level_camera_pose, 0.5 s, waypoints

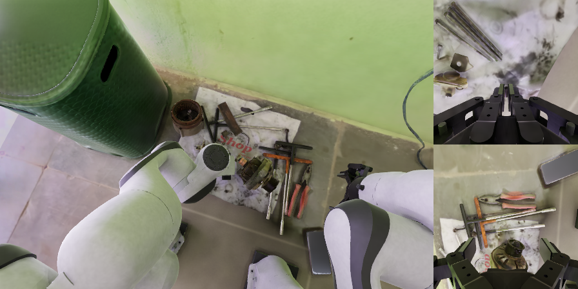R 326 586 -7, 1 100 3, -34 3 -94, 85. L -57 842 75, -17 99 -1, 0 -1 -100, 5. Camera 921, 0 98 21, 100 0 0
R581646248501600503466503406085 L486710269483599499500499400005

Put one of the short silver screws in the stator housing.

L477688304489599502487500401000
